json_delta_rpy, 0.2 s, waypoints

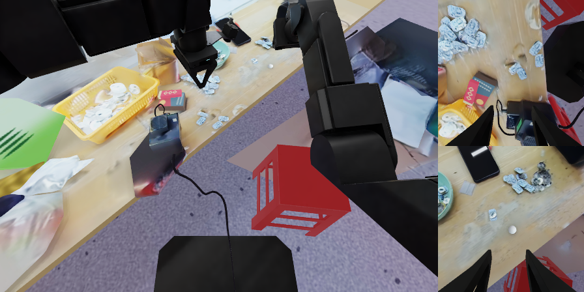R 776 -162 120, 61 9 -79, 15 -99 0, 40. L 603 79 142, 0 1 -100, -87 -50 0, 44. Base. Camera 219 24 479, 49 0 -87, 0 -100 0

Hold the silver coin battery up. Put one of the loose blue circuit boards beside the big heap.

{"right": {"position": {"x": -0.1, "y": 0.0, "z": 0.0}, "rotation": {"roll": 0.0, "pitch": 0.0, "yaw": 0.4}}, "left": {"position": {"x": -0.1, "y": 0.0, "z": 0.1}, "rotation": {"roll": 0.2, "pitch": -0.1, "yaw": 0.3}, "grip": 0.45}, "base": {"forward": 7.6, "left": 6.3, "turn_left": -0.6}}
